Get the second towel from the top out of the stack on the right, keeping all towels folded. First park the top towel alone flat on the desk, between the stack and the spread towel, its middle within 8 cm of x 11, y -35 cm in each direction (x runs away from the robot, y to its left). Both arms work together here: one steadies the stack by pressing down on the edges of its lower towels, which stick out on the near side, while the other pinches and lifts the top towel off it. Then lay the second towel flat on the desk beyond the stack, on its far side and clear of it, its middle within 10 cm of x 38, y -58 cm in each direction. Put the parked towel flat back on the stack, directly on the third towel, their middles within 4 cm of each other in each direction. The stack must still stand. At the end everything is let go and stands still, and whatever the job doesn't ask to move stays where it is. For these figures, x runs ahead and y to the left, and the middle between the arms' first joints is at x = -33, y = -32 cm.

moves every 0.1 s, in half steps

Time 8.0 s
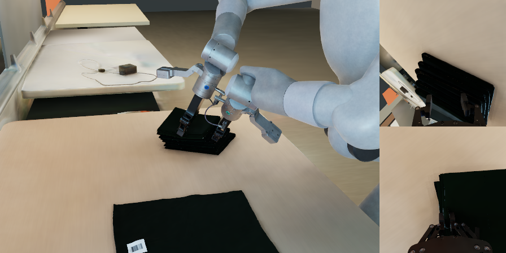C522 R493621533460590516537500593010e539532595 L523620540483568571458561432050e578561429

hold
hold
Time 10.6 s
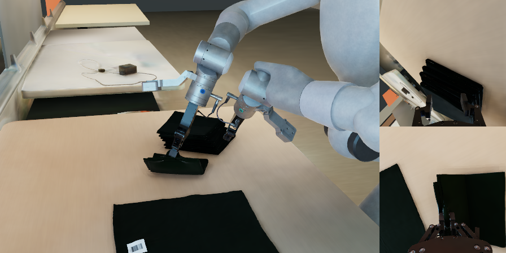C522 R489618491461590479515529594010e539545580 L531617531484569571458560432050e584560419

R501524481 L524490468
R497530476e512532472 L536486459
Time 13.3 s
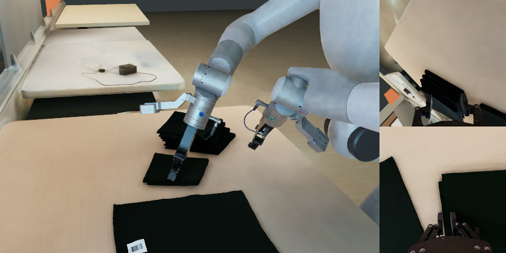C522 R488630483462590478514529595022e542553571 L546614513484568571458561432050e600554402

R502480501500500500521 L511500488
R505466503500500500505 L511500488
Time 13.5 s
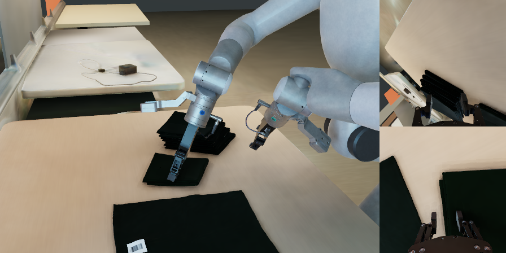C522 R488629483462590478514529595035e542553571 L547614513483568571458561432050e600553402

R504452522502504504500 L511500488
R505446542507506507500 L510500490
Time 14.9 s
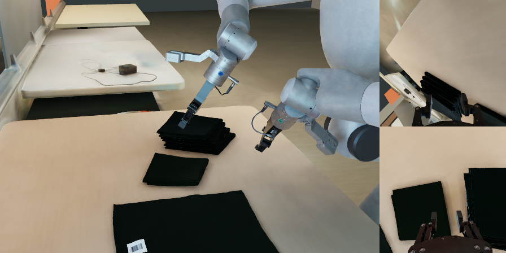C522 R496607521448585507527508596035e537529592 L550614509483568571458561432050e604551399

R507494563511508508500
R503494538508504506500
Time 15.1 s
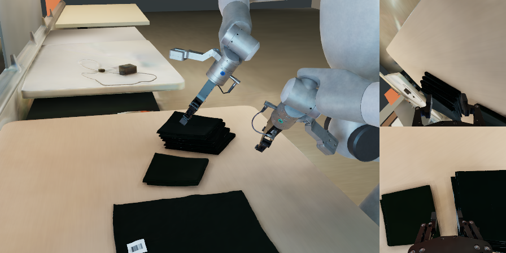C522 R496607526446583512529505595035e536525593 L550614509483568571458561432050e604551399

R503494531507502505500
R504496532505504503500
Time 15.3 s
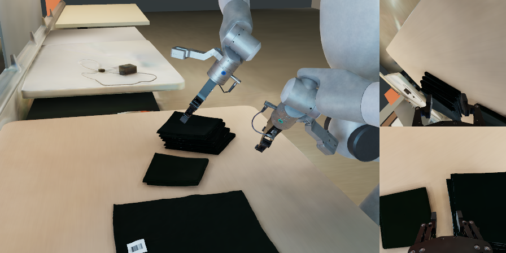C522 R497606528445582513529504595035e536523593 L550614509483568571458561432050e604551399

R506498533505504503500
R505498528505504503500
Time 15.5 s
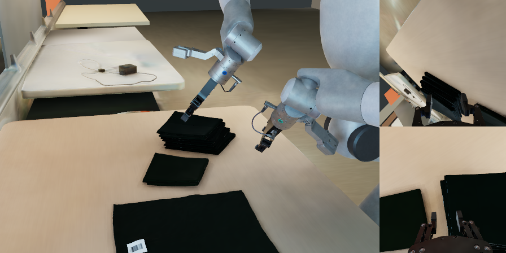C522 R497606532444581516531503595035e536520594 L550614509483568571458561432050e604551399

R504498522
R502498518503502502500
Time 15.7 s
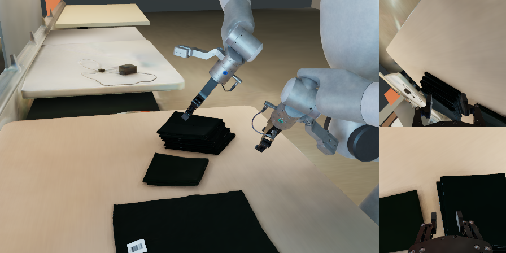C522 R498606534444581518532502595035e536519594 L550614509483568571458561432050e604551399

R503498517
R503498517502502501500
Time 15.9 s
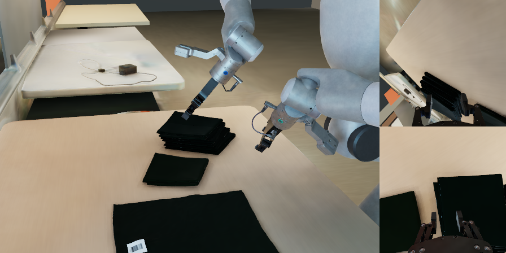C522 R498606535443580518532501595035e536518595 L550614509483568571458561432050e604551399

R503498517502502501500
R503498514e496480495
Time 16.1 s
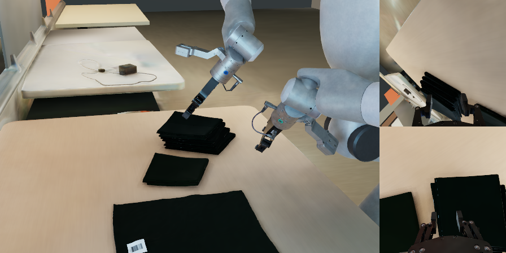C522 R498606537443580519533501594035e536517595 L550614509483568571458561432050e604551399

R500498507e496482492
R497496501
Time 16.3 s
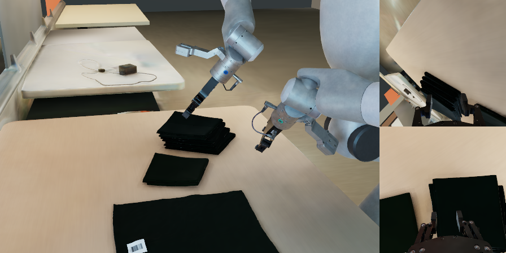C522 R498606538443580520533500594035e536515595 L550614509483568571458561432050e604551399

hold
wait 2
R494526491502500501500
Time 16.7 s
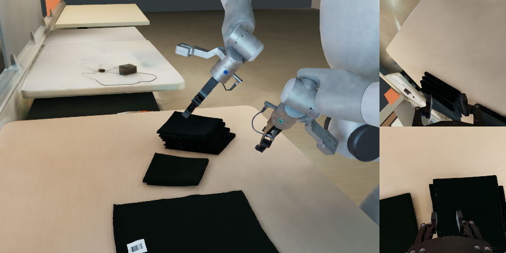C522 R498607537443580520533501594035e535516594 L550614509483568571458561432050e604551399

R488546482
R490546483
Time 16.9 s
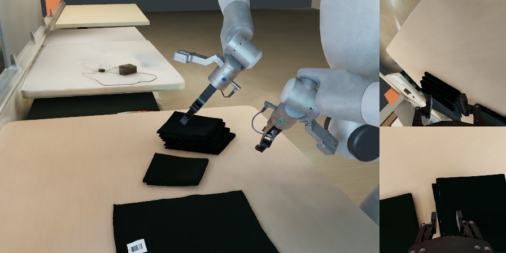C522 R496611535442579520533500594035e534518591 L550614509483568571458561432050e604551399

R494540488
R495536494
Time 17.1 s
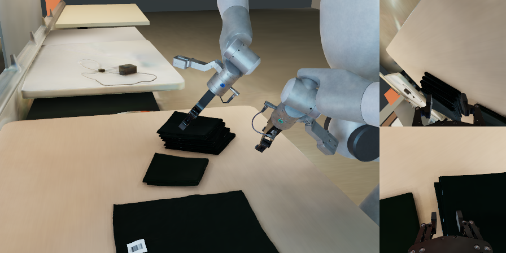C522 R496615534442579520533500594035e534521589 L550614509483568571458561432050e604551399

R498532496
R498526496
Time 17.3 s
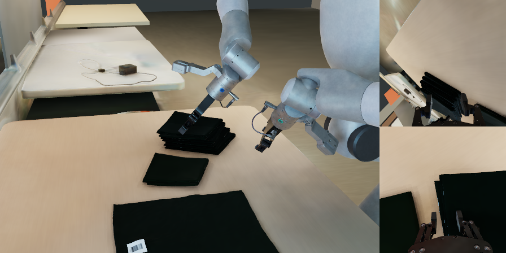C522 R495618534443579520533500594035e534522588 L550614509483568571458561432050e604551399

R499516497
R498514499
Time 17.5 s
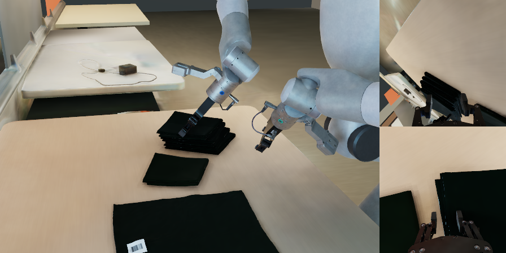C522 R495619533443579520533500594035e534523587 L550614509483568571458561432050e604551399

R497514501
R499516502
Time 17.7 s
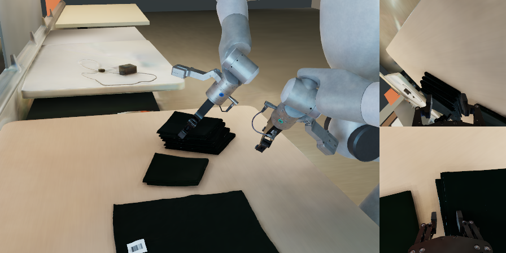C522 R495620533443579520533500594035e534524587 L550614509483568571458561432050e604551399

R499516502
R500516500
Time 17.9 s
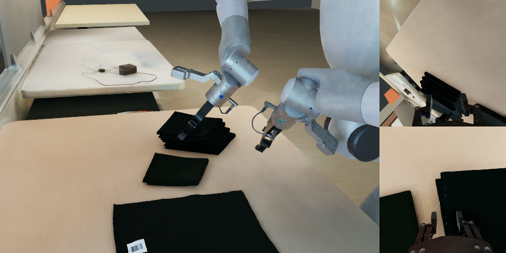C522 R495622533442579520533500594035e534525586 L550614509483568571458561432050e604551399

R500512500500500500466
R502508501501500498466
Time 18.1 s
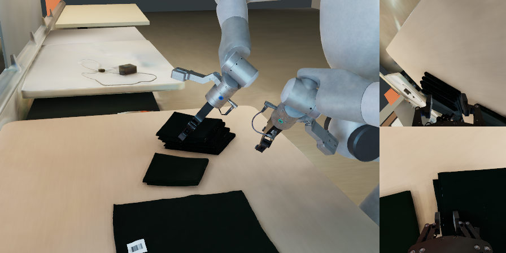C522 R495622533442579520533501594016e534525586 L550614509483568571458561432050e604551399

R502504501501500498478
R502502504503502499492
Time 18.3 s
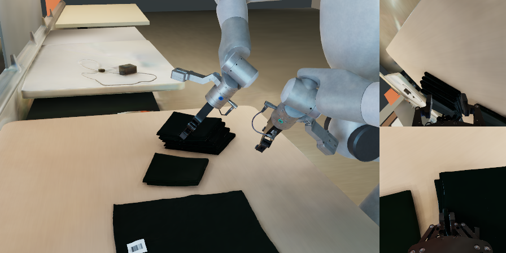C522 R495622533442579520533500594009e534525586 L550614509483568571458561432050e604551399

R502502504500502500492
R501502503500500500492
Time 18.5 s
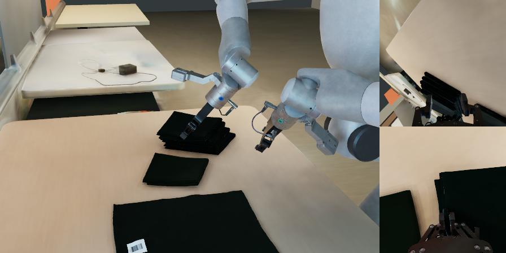C522 R495623533442579520533500594009e534526585 L550614509483568571458561432050e604551399

R501502503
hold
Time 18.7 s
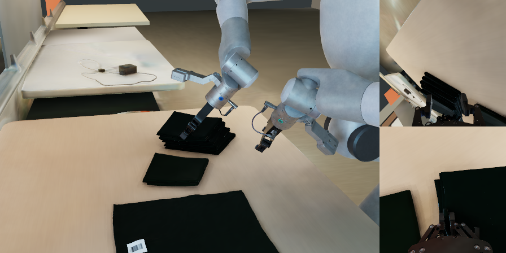C522 R495623533442579520533500594009e534526586 L550614509483568571458561432050e604551399

hold
hold
R493466503
